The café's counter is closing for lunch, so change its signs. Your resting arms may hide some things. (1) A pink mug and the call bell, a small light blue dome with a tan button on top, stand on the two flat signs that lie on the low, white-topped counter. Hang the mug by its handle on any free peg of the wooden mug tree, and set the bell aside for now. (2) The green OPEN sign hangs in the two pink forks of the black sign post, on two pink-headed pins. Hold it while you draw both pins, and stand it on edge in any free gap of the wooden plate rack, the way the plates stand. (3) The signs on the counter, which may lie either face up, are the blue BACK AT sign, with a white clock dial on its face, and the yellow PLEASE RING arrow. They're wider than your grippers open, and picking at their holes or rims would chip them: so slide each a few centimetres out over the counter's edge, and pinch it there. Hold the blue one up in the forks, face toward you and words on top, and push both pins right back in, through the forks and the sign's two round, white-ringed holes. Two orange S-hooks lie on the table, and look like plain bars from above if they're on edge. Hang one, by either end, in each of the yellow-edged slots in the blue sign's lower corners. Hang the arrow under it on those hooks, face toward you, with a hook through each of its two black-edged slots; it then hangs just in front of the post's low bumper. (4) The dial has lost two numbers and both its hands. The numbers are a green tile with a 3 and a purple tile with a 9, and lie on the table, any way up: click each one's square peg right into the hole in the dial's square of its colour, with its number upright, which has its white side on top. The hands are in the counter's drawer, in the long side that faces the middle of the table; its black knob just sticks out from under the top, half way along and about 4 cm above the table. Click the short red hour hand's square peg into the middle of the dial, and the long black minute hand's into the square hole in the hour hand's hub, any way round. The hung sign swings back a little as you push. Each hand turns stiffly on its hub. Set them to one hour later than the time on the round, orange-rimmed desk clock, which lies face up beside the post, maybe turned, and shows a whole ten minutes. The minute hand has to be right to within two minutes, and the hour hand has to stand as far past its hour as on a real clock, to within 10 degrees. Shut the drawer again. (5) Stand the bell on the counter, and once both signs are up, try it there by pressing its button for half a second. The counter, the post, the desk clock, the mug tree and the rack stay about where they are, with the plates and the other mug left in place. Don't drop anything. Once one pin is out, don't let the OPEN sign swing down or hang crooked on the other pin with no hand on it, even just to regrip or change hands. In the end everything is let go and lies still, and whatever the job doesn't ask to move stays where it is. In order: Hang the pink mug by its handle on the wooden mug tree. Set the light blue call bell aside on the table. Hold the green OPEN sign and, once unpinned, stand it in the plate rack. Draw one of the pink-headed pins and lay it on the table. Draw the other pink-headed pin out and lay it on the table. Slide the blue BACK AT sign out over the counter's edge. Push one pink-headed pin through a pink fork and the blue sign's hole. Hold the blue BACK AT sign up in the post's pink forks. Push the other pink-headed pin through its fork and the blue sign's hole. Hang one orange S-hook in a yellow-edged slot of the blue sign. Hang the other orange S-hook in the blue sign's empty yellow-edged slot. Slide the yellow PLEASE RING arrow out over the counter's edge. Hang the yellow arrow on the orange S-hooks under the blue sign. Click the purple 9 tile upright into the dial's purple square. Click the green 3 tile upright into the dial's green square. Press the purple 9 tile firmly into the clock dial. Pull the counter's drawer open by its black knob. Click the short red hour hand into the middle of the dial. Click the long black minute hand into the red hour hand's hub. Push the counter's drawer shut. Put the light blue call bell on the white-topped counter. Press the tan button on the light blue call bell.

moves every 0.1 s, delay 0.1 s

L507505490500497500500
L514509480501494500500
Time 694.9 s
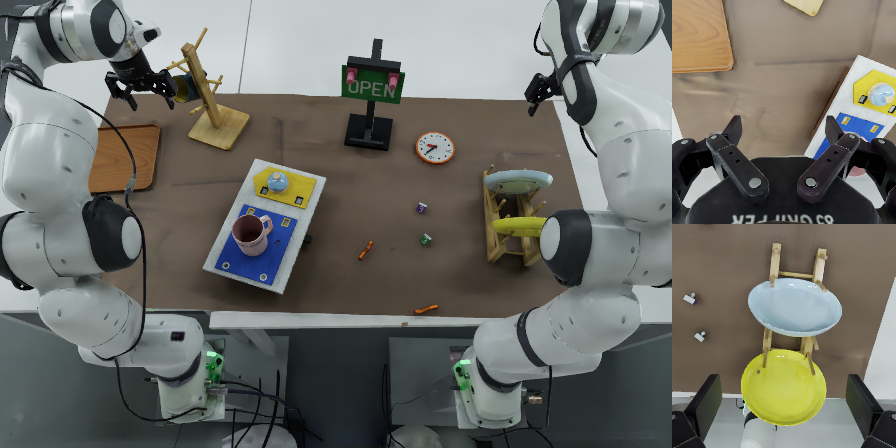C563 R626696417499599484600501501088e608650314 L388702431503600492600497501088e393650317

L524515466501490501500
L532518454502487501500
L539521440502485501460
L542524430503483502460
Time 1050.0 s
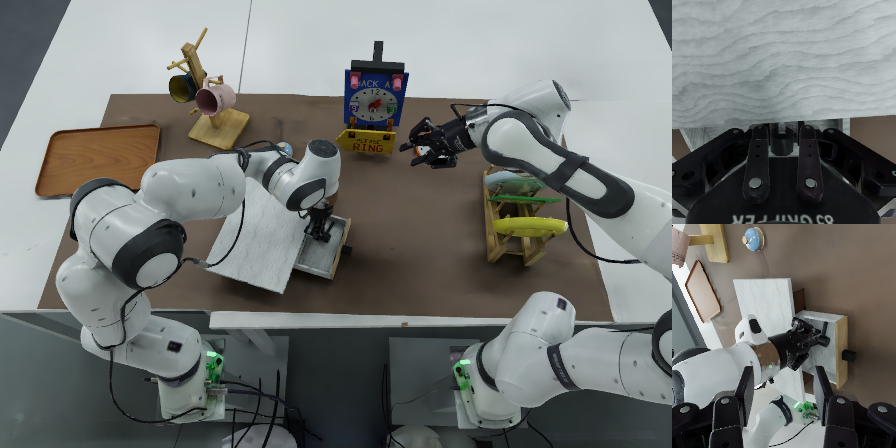C563 R541708399429570512563569465046e638654283 L486781381493598484545517587028e413654324

L499498499
L499498499
L499498499
L499498499
L498498499
L498498498
L499499499
L499499499
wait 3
L499499500501500500472
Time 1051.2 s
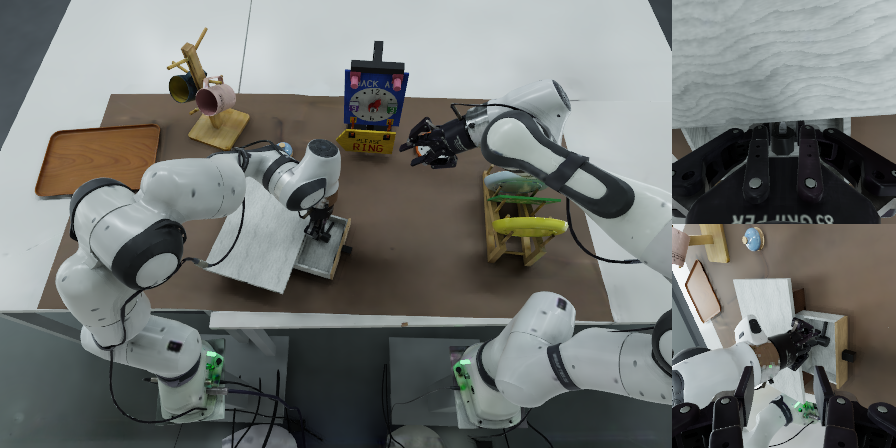C563 R541708399429570512563569465046e638654283 L486781381492598484545518587028e413654324

L499499500501500500472
L499499500501500500474
L499500499501500500490
L499500499500500500493
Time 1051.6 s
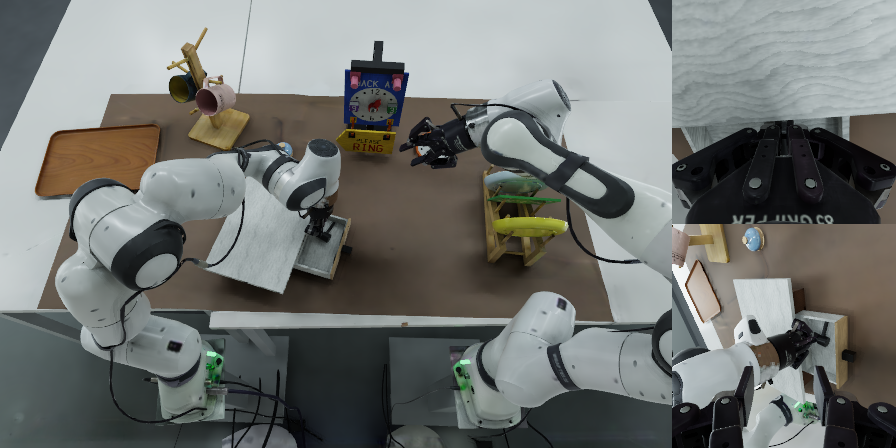C563 R541708399429570512563569465046e638654283 L486780381493598484545517587008e413654324

L499501499500500501493
L499501499500500501493
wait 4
R492507501 L499492500
R483515503 L500482500
R476523504 L500471500
R473529508 L501462501
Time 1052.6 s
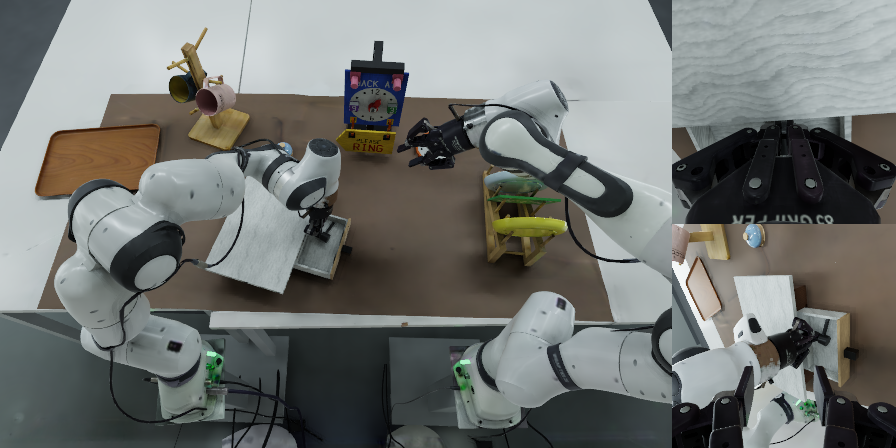C563 R539709398429569511562570465046e638653285 L485779380491598484545518587008e413654322

R473533509 L506458503500499497493
R474533509502501498500 L509458505499499495493
R483525508502501498500 L517460510496497490493
R491516506 L522463516494496486493
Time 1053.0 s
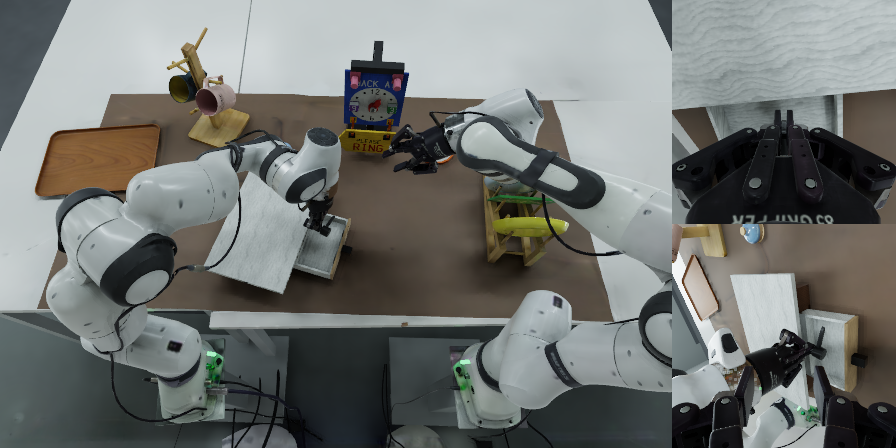C563 R530717400429570510563569465046e633651290 L487766380494599484544517588008e411651317

R498509505 L531462524492494481493
R501503504 L536461530490493477493
R501502504 L542458534489491474493
R501502504 L546456536488491473493
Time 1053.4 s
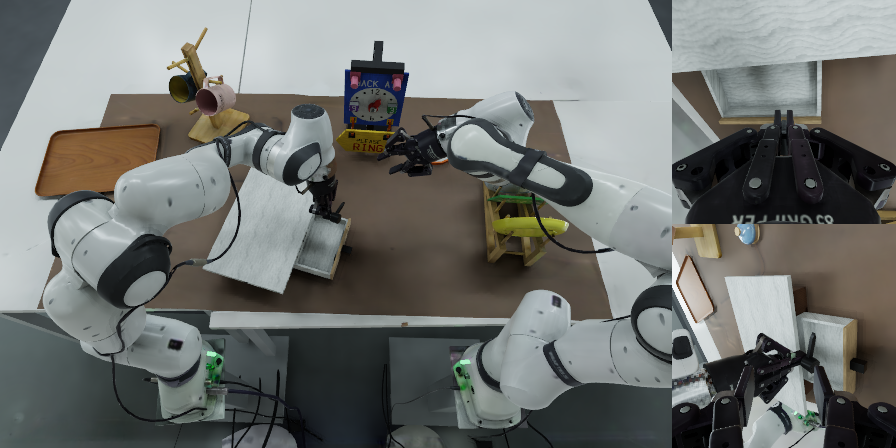C563 R529719400430570510564569465046e631651292 L495756385513597478541515590008e410651316

R500502502 L548457537487491472493
R500503501 L549459538487491472493
R500503500 L547462538487492473493
R500502499 L544465537488492475493
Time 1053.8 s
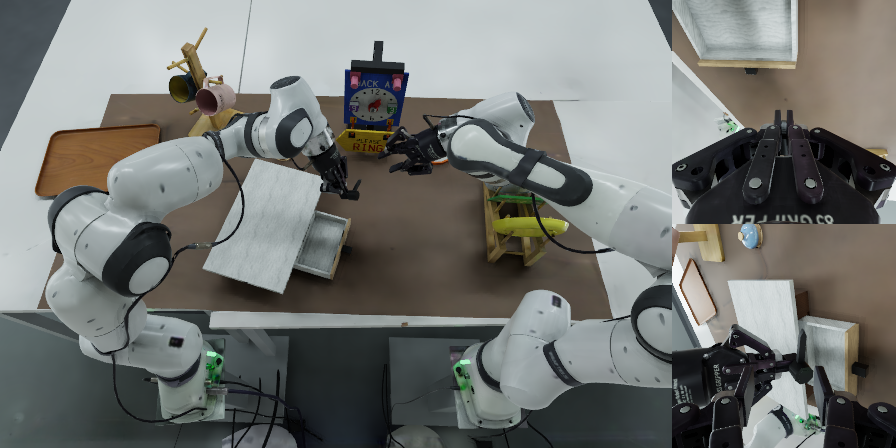C563 R530719401430570512563569465046e631651292 L508741392541587471536515592008e409652320

L538471533490494478493
L533475530491495481493
L522484522494497487493
L514492517496498492493
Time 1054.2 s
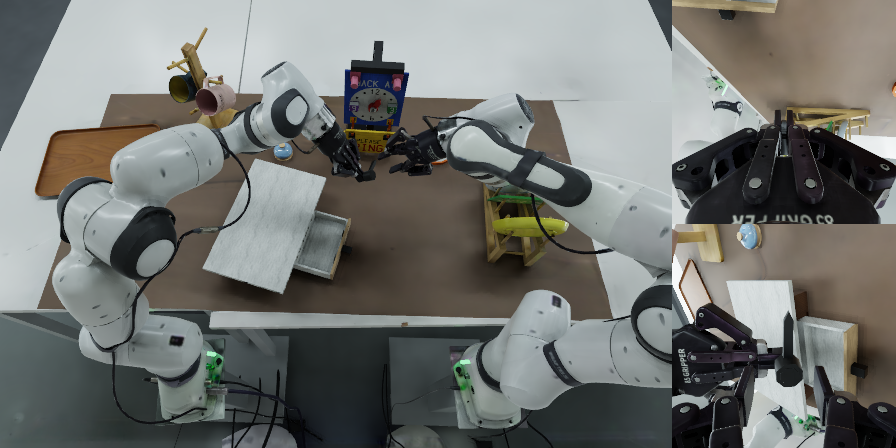C563 R530719401430570512563569465046e631651292 L518732399559574467533516593008e409655327

L508497512497499495493
L505499510498500496493
L504500509498500497493
L504500509498500497493
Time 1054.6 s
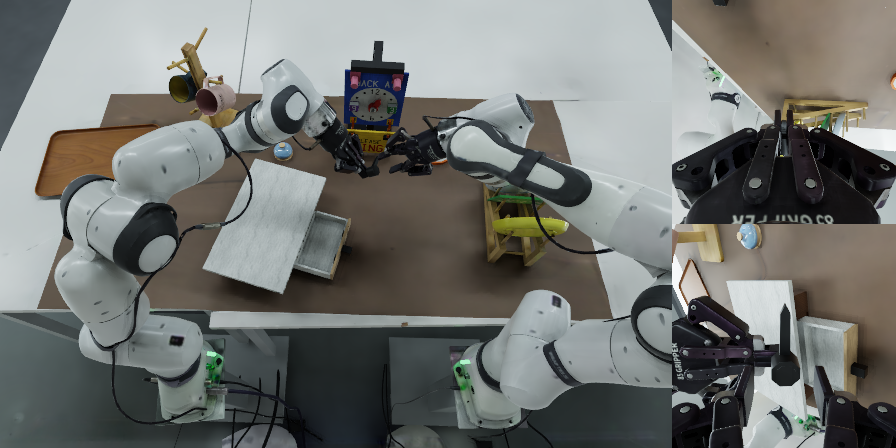C563 R530719401430570512563569465046e631651292 L520731400561571466533516593008e409656329

L504501509498500498493
L503501507
L502501504
hold
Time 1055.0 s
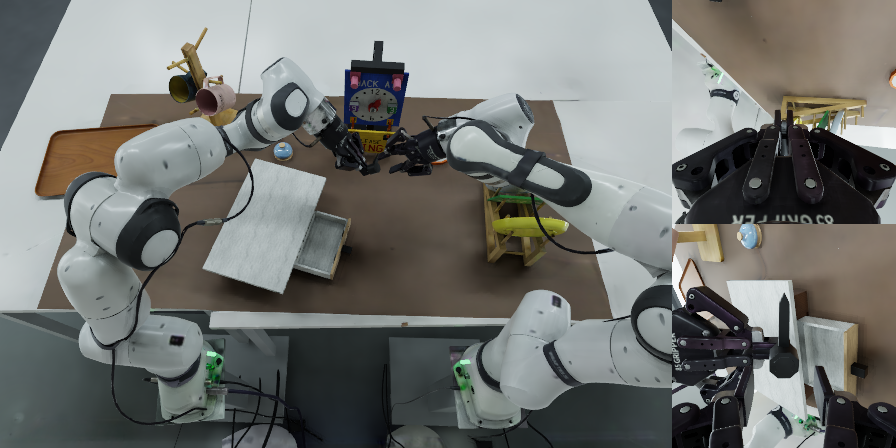C563 R529719401430570512563569465046e631651292 L521731402563570465533517593008e409657331

hold
L499499498
L499499498
L498500499
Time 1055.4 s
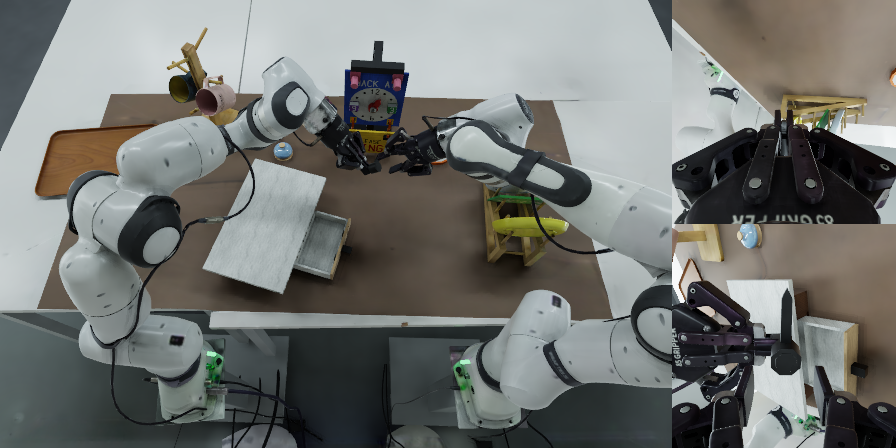C563 R529719401430570512563569465046e631651292 L522731402563569464533517593008e409657332

L497500499
L497500499
L497500499
L497500499
L497500499
L497500499
L498501499
L498502499
L498502499
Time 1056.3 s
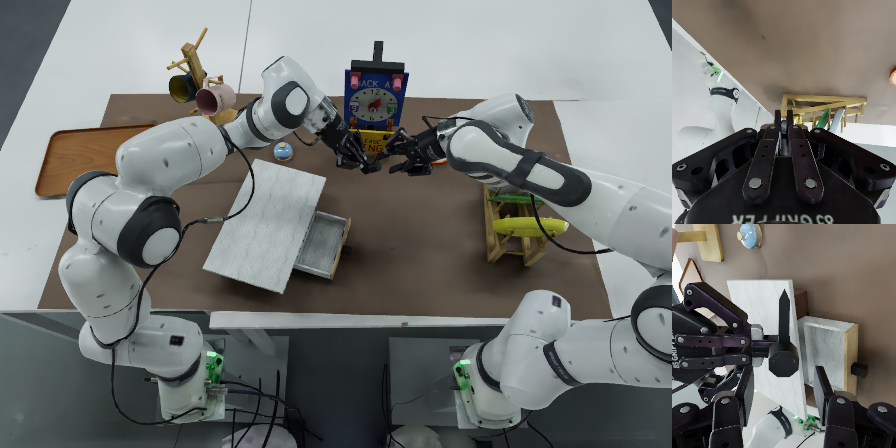C563 R529719401430570512563569465046e631651292 L521730402563569465533517593008e409657332

L498503499
L498503499
L498502499
L499502499
L499501500
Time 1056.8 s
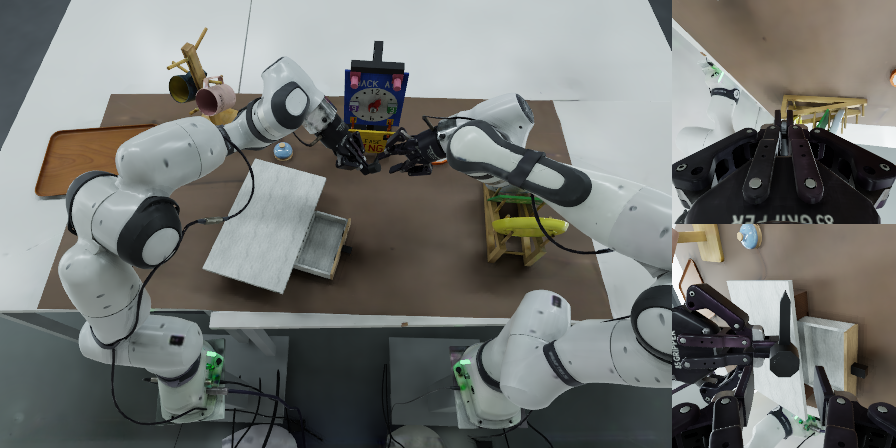C563 R530719401430570512563569465046e631651292 L521731402563569465533517593008e409657332

hold
hold
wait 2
R495505500501502500500
R491510500503503500500
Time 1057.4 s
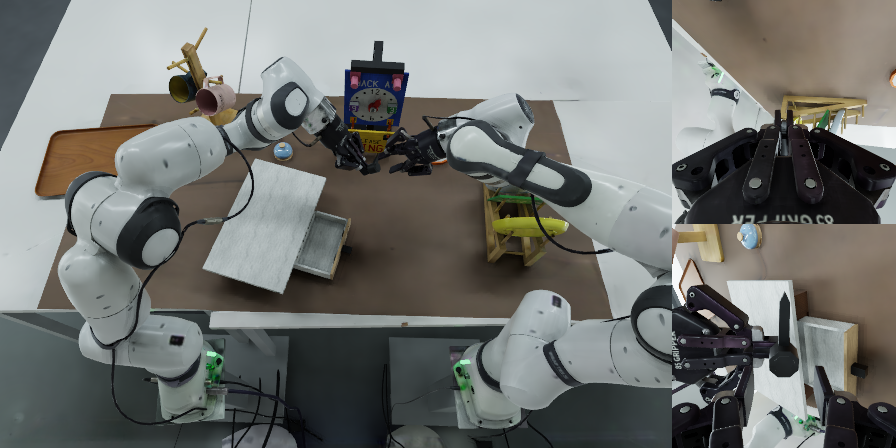C563 R529719401430570512563569465046e631651291 L521731402563569465533517593008e409657332

R488513499503504501500
R488515498503504500500
R489514499502502500500
R489512500
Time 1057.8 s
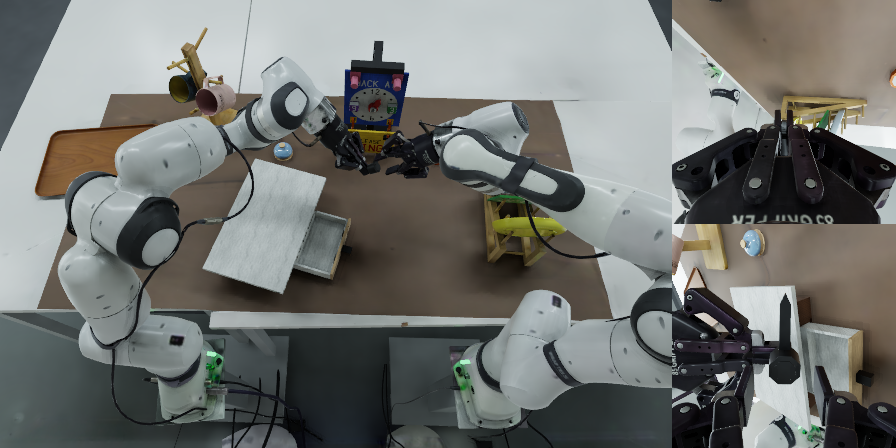C563 R527722401430569518561571465046e631650291 L521731402563569465533517593008e409657332

R488511502
R488511503
R488513504
R490512505
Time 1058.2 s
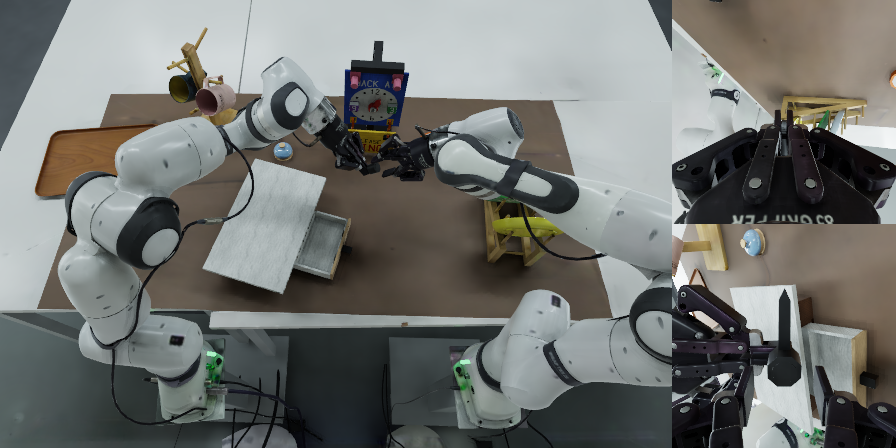C563 R525723401430569518561571464046e630650292 L521731402563570465533517593008e409657332

R493510505
R495508505
R496506504
R496505504
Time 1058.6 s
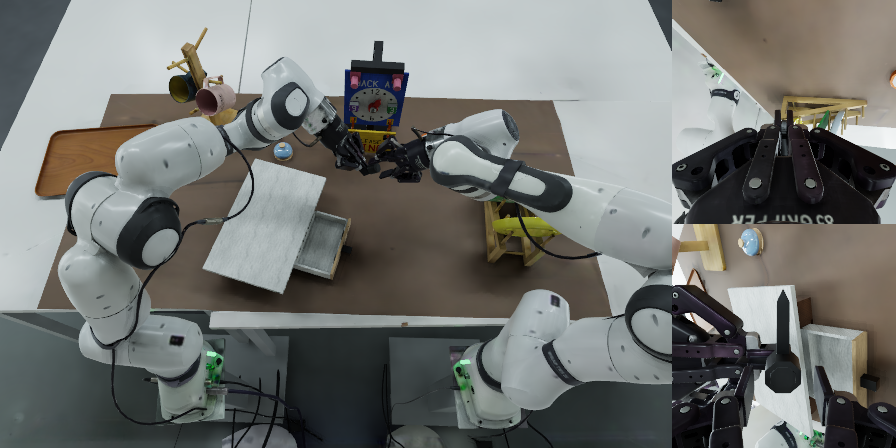C563 R524725401430569518561571464046e629650293 L521731402563570465533517593008e409657331

R496504504
R497504504
R497503503
R498501503
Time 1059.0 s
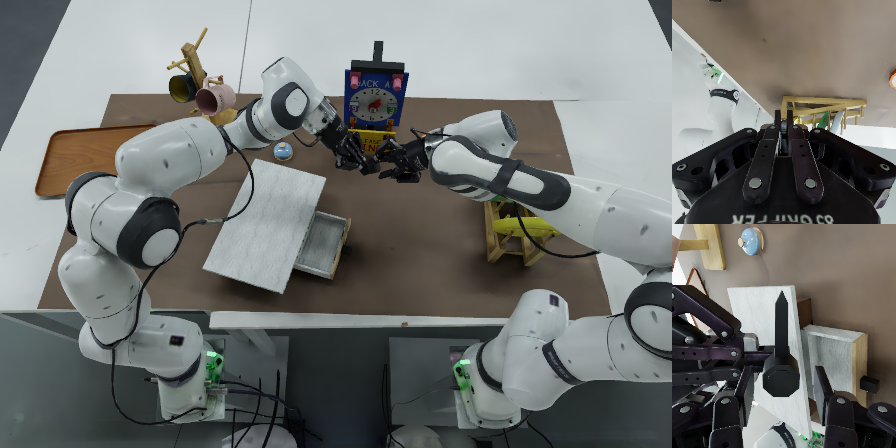C563 R523726401430569518561571465046e628650294 L521731402563570465533517593008e409657331

R499499502
R499498502
hold
hold
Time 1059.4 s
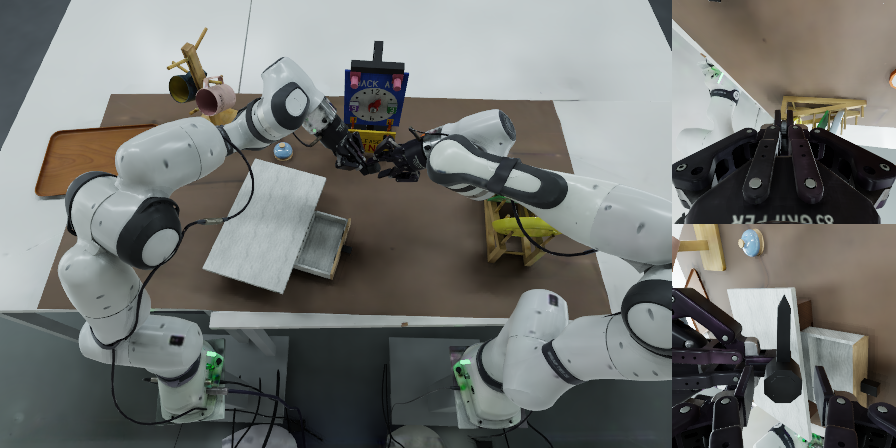C563 R523726402430569518562571466046e628650295 L521731402563570465533517593008e409657331

hold
hold
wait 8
R501500499500501500460
R501500499500501500460
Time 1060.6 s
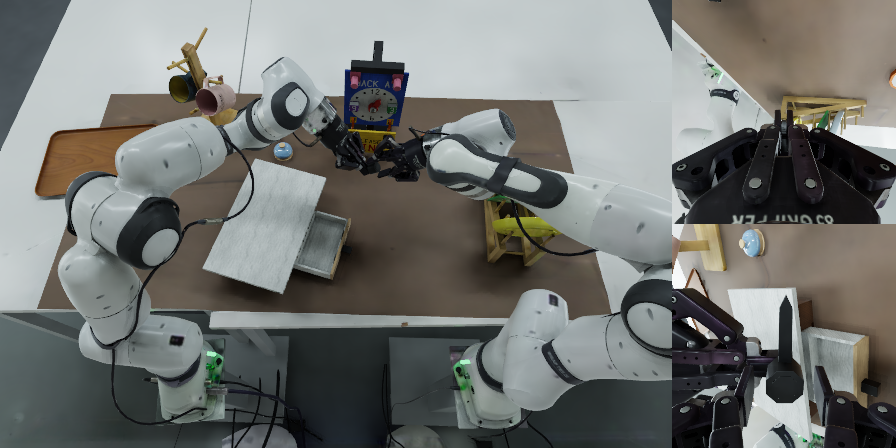C563 R523726402430569518561571466046e628650295 L521731402563570465533517593008e409657331

R501500499500501500460
R501500499500501500470
R501500499500501500474
R501500499500501500474
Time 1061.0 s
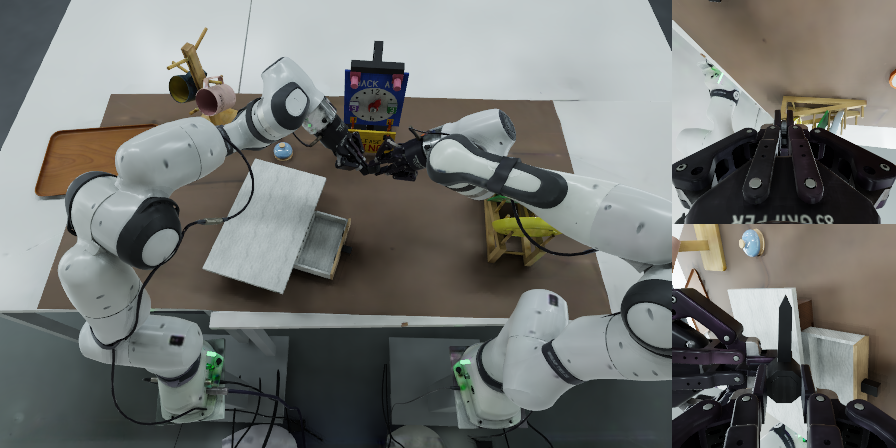C563 R523726402430569518561571465026e628650295 L521731402563570465533517593008e409657331

R501500499500501500474
hold
hold
hold
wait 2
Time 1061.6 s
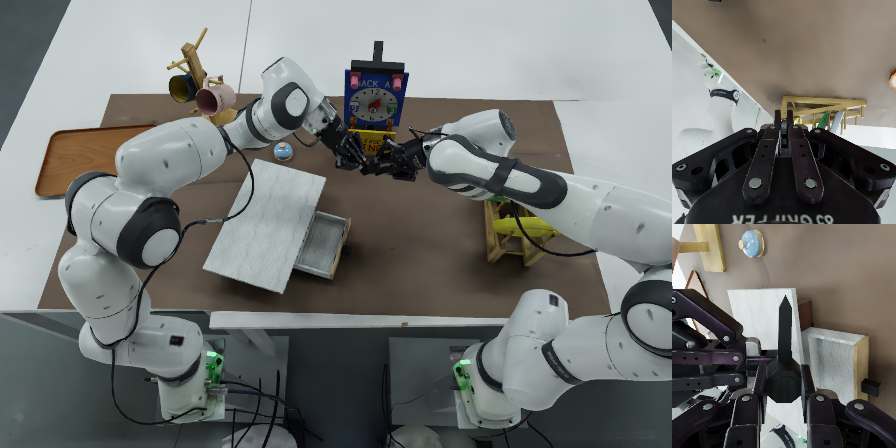C563 R523726402430569518561571465026e628650295 L521731402563570465533517593008e409657332

hold
hold
hold
L501499500500500499521
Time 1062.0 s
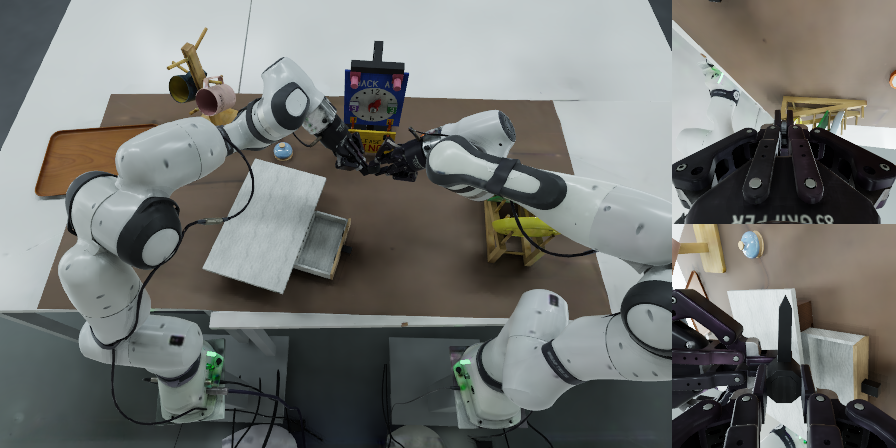C563 R523726402431569519561571465026e628650294 L521731402563570465533517593008e409657332

L501499500500500499521
L501499500500500499521
L500499500500500499509
R500498500
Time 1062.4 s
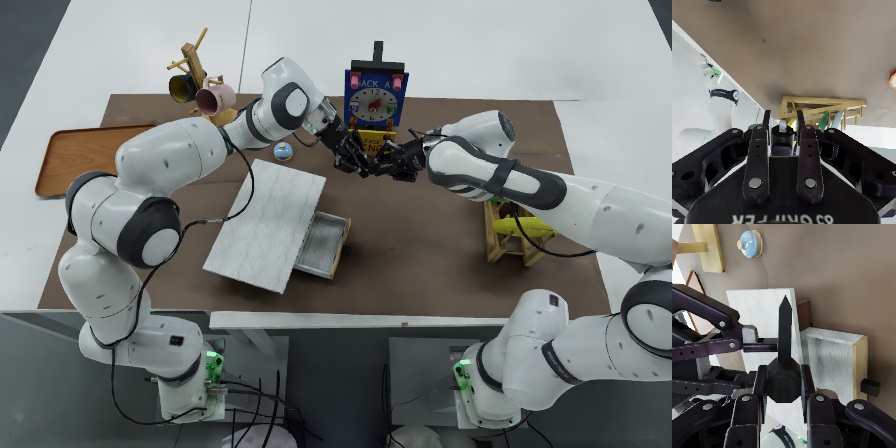C563 R523726402431570518561571465026e628650294 L521731402563570465533517593029e409657332

R500498500
R500498500
R500498500
R500498500
R500498500
hold
L491488505
L481478510
L469471511501501500500
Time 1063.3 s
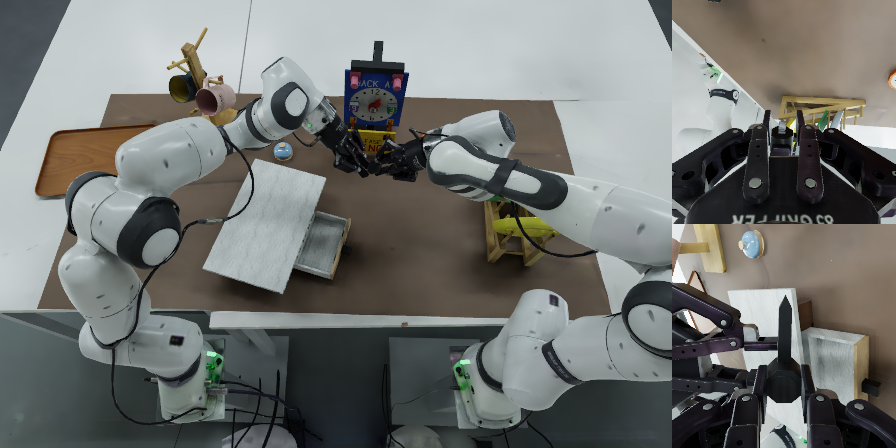C563 R523726402430569519561571465026e628650294 L520731403563570465532517593029e409657331

L459467509501503501500
L452472502503506502500
L447479496505509503500
R500501502503497495490 L438486490508513505500
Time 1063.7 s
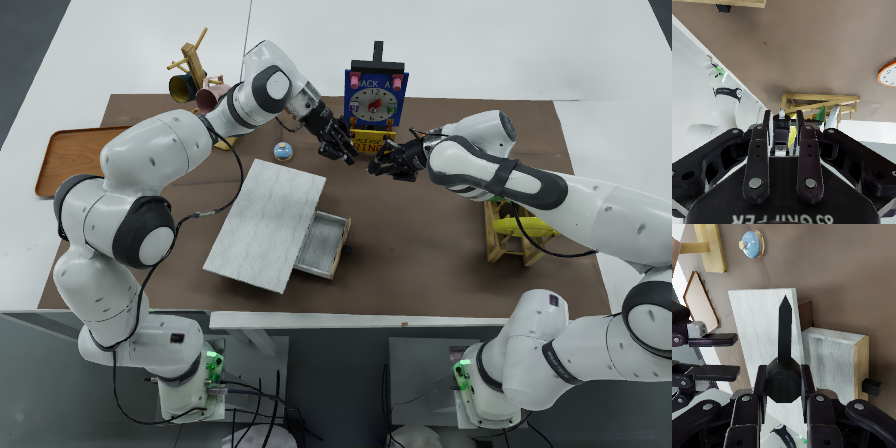C563 R523726402430569519561571465026e628650294 L508722407563569465535515592029e406655329

R500501505506495491490 L428491488511516508500
R500501507509494486490 L420495486513518510500
R500501510510494484490 L415496484514520511500
R500504513511493480490 L413498483516522512500
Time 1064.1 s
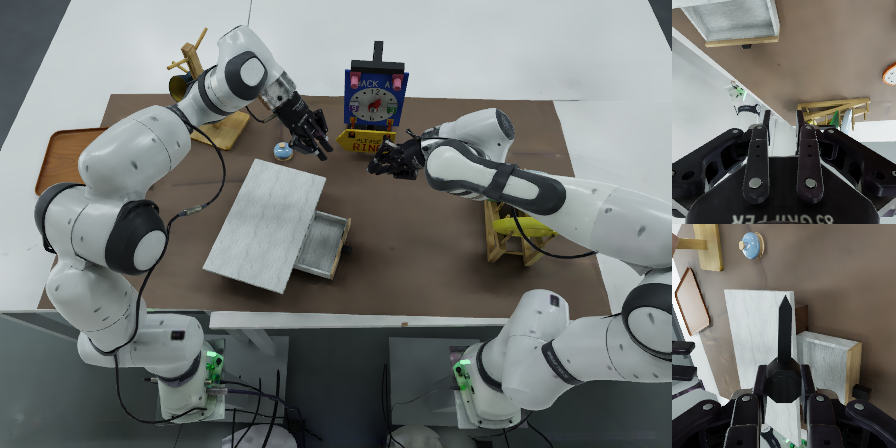C563 R523724402435573521569568474026e627649293 L489718407554576463550507586029e403653324

R501507517512492477490 L413500483518525513500
R501511522515491472490 L414502483520528514500
R500513526518490468490 L414504483522531515500
R499514528519489465490 L416506483523534516500
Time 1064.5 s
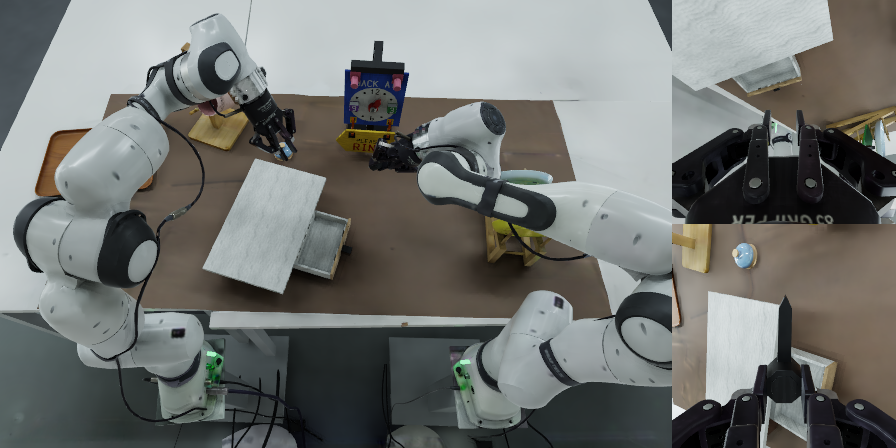C563 R524723404448581527582556490026e623648291 L468718406539586466568498573029e401650317

R498514529520488463490 L417507483524536516500
R498513530520488463490 L421507483524535516500
R498512530520488464490 L424507485524534516500
R499511530520488465490 L431506486522529514500
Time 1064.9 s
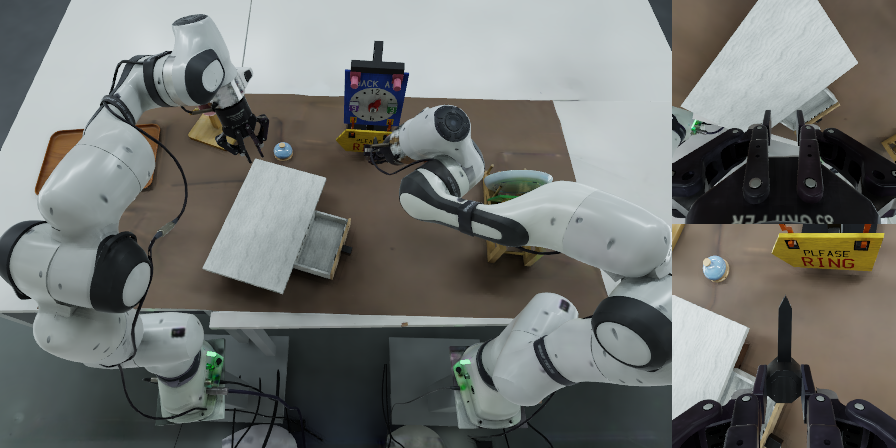C563 R524724409476587543597520514026e614647291 L445719406516597481592493538029e401648303

R499510530520489465490 L437505486519525513500
R499510530520489466490 L444504486515520511500
R498509530520489466490 L449503487513517510500
R497509530520489466490 L463503489509511508500
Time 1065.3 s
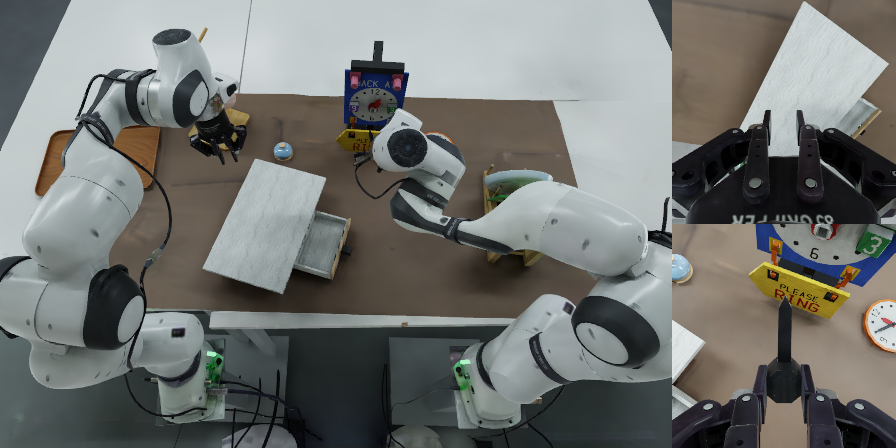C563 R525724414498579561594481528026e607646293 L430719404506600495599495515029e401647291

R497508530521488465490 L475503491506507507500
R496508530521488465490 L484503493504503506500
R495508530522488465490 L488502495502502505500
R495508530522488465490 L489502495502502505500
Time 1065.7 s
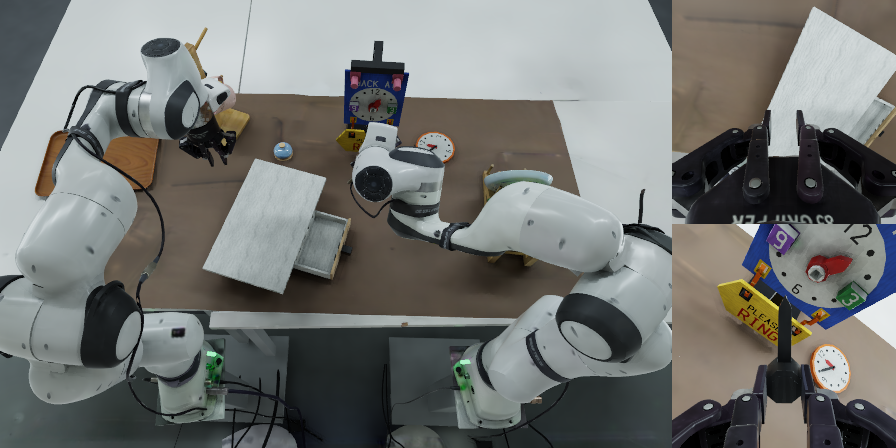C563 R526724419512564576579448531026e602646295 L426719403504600498599496511029e401647286

R494508530522487465490 L489501495502502505500
R493508529522487465490 L492500495502501504500
R494509527522487465490 L495499495
R494510525522488466490 L498499497
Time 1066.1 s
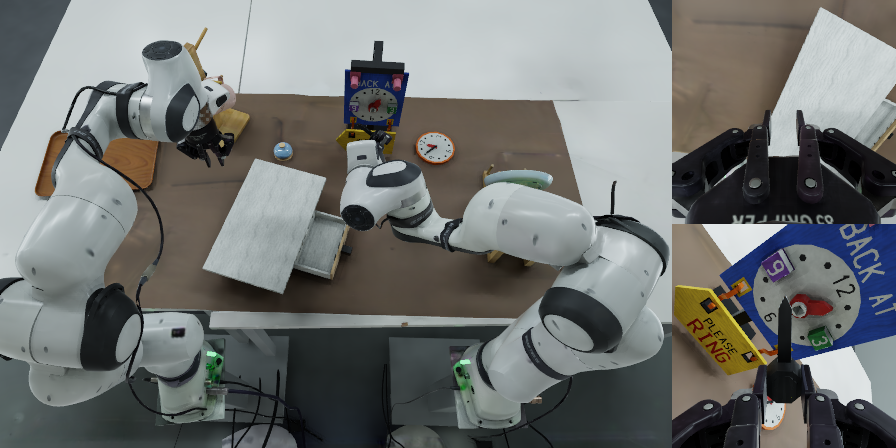C563 R526723427518534592546414523026e596647299 L424720403500600500600500510029e401648285

R494511522521488467490
R494511519519489471490
R494511517516490474490
R494510519513493480490
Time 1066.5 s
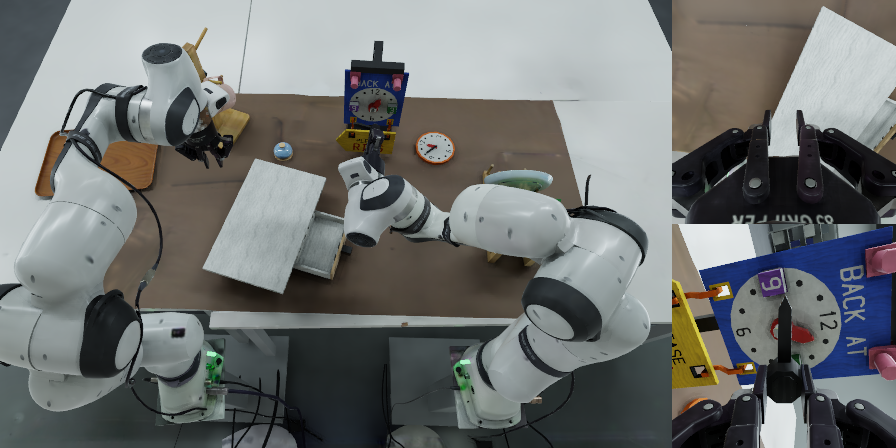C563 R526723431514512598518402509026e592648303 L424720402500600501600500509029e401648283

R496510522510494483490
R498510530507497489490
R500510536504499493490
R499510531502500496490
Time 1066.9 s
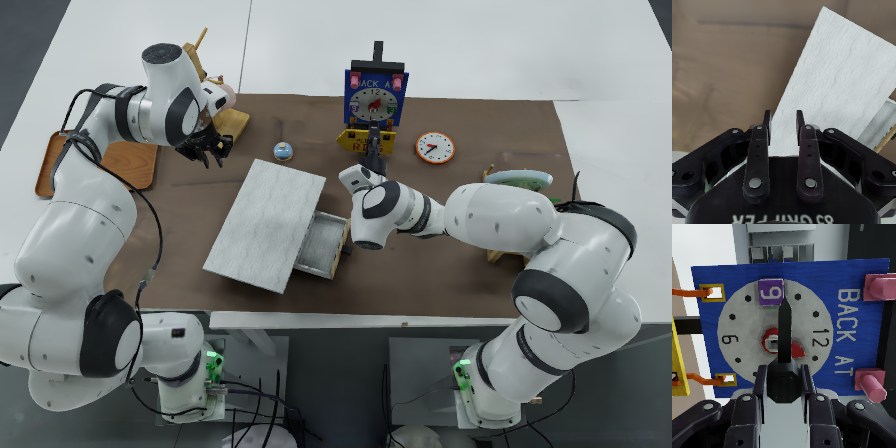C563 R526723436508500600502400500026e589650306 L423720402500600501600500510029e401648283

R496510524501500497490
R493512517
R493512513
R493512512
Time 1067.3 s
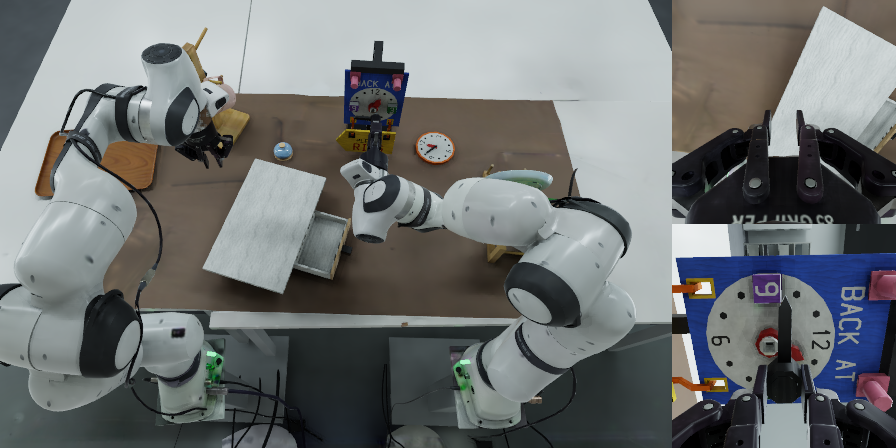C563 R527722439509499600502400499026e588650308 L423720402500600501600500509029e401648283

R493511512
R494511511
R496509509
R497506505
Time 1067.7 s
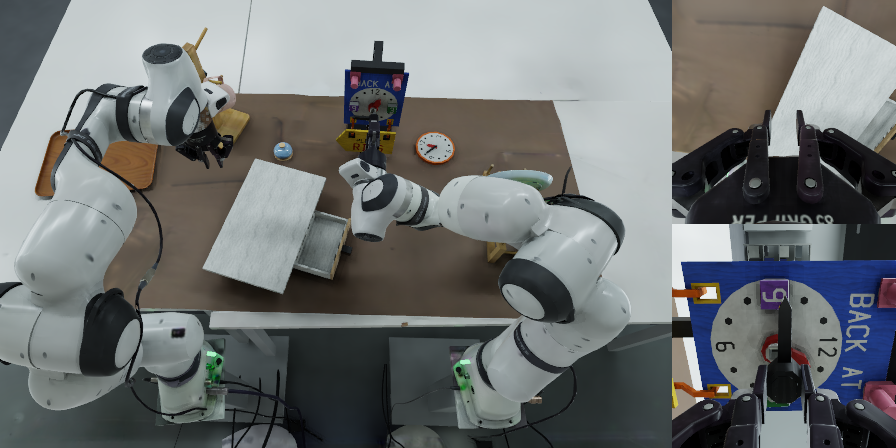C563 R525724441508499600500400499026e586651310 L423720402500600500600500509029e401648283

R499501502 L500498500
R500498499 L500498500
R501497497 L500498500
R502497497
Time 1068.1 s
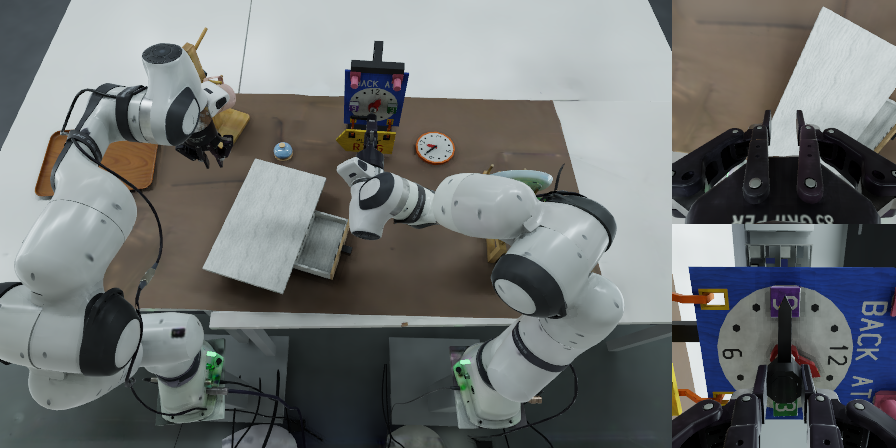C563 R524726443508499600499400499026e584652312 L423720402500600500600500509029e401648283

R502497497
R502497497
R502497497
R502497497
R502497497
R503498497
R503499497
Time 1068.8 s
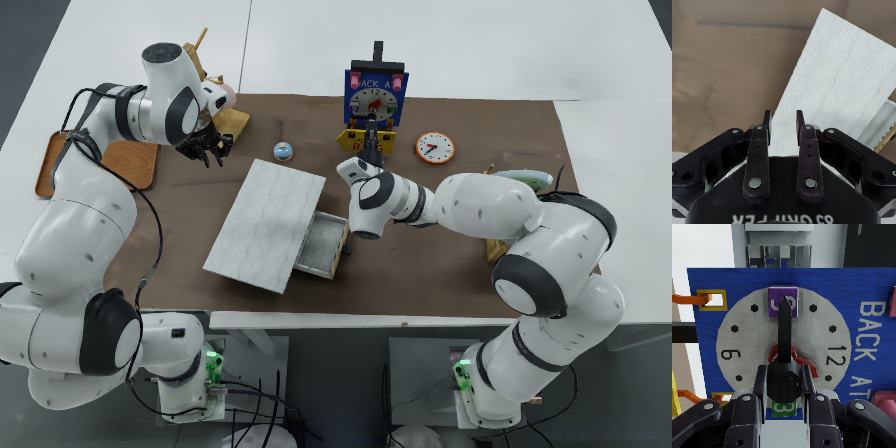C563 R524725443508499600500400499026e584652312 L424720402500600501600500510029e401648283

R503500497
R503501497
R502501498
hold
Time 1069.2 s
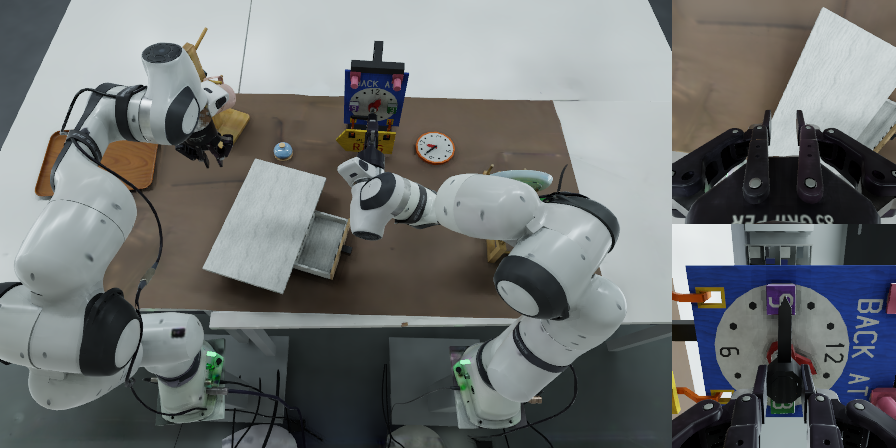C563 R525725442508499600500400499026e585652311 L423720402500600500600500510029e401648283

hold
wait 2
R500500504500500498490
R500500507499499496490
R501500507499499496490
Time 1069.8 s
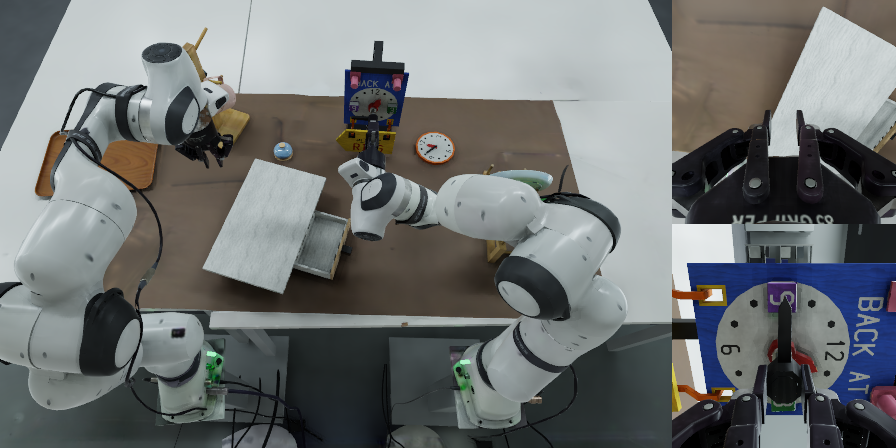C563 R525725442508499600499400499026e585651311 L423720402500600500600500510029e401648283

R500500506499499496490
R499499505500500497490
R498499503500500497490
R497499503
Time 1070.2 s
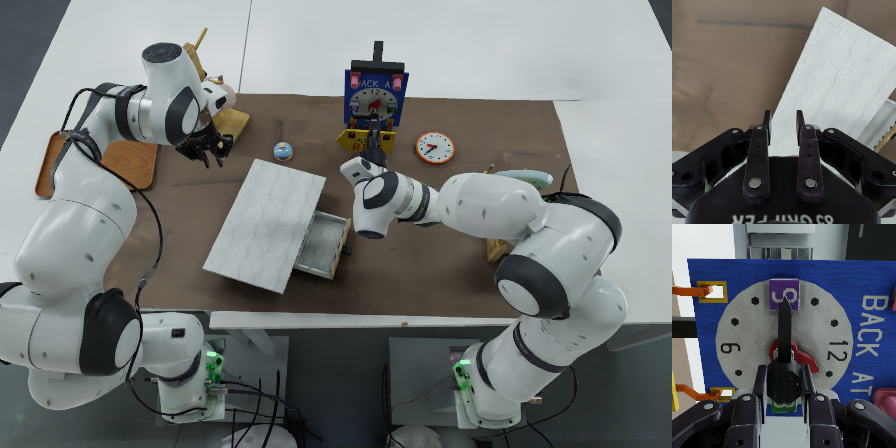C563 R526726443507500600499400500026e586651311 L423720402500600500600500510029e401648283

R497499503
R497499503
R497499503
R498500503
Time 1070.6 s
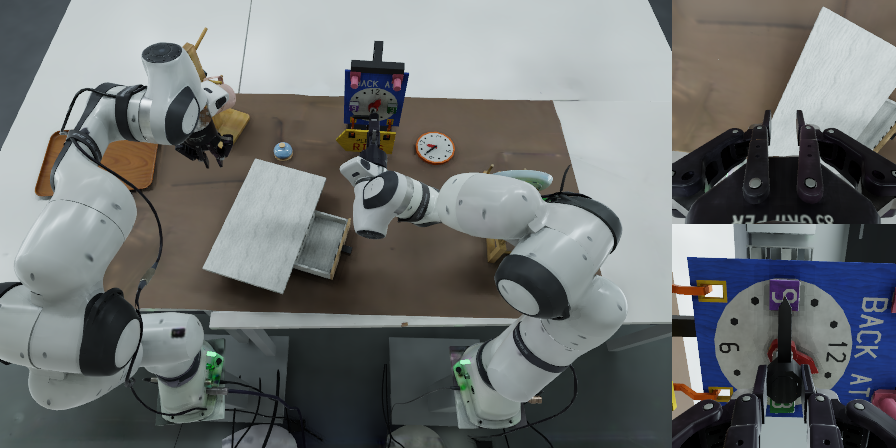C563 R526725443507499600497400500026e586651311 L423720402500600500600500510029e401648283

R498501502
R499502502
R499503501
R499503501
R499503501
R499502501
R499502501
R499502501
R499502501
R500502501
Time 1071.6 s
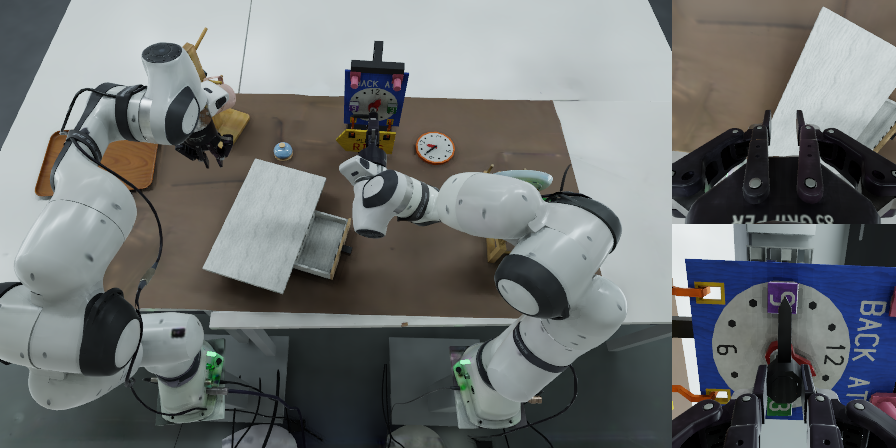C563 R526725444507499600496400500026e585652311 L423720402500600500600500510029e401648283

hold
hold
hold
hold
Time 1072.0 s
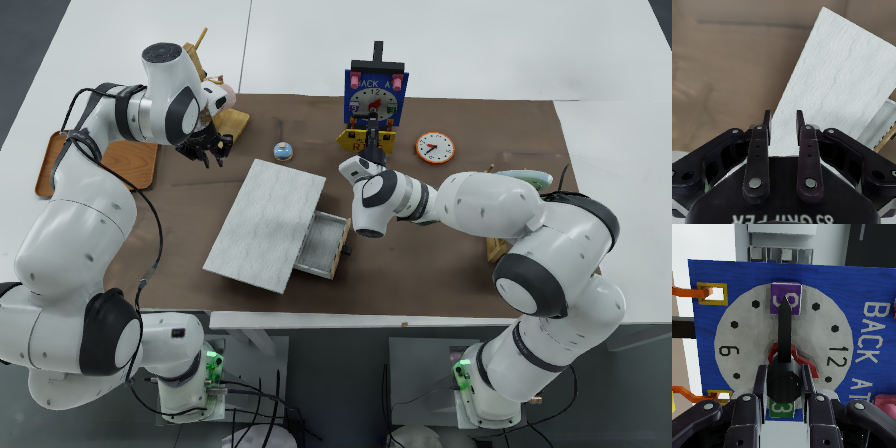C563 R525725444507499600496400500026e585652312 L423720402500600500600500510029e401648283

hold
R500499502
R501499505
R501500508503500500490
R500502509505500500490
R499503508506500500490
R499503509508500500490
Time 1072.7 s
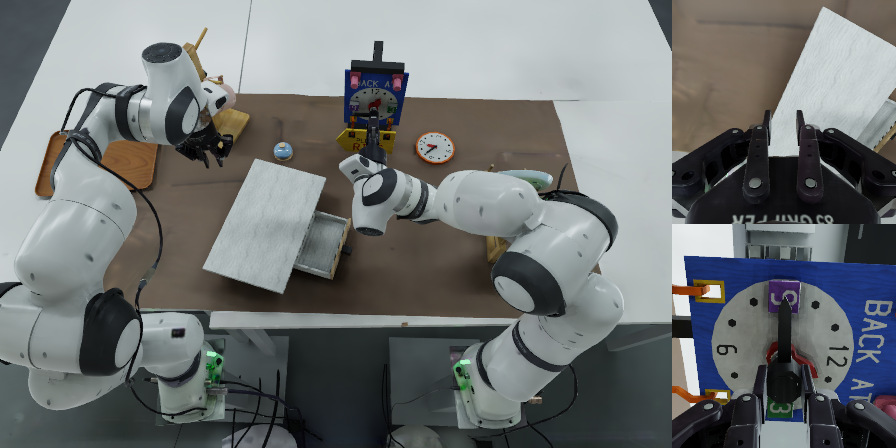C563 R526725446508498600495400499026e584652313 L423720402500600500600500510029e401648283

R498502509509499500490
R498501507508499501490
R498500505506499501490
R499498503504499501490
